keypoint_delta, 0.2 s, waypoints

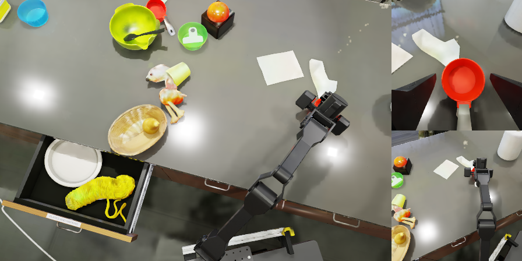R 480 952 363, 52 64 57, 74 0 -67, 85. Camera 1011, 0 96 27, 100 0 0

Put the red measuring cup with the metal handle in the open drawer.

R504517505505499497496499505
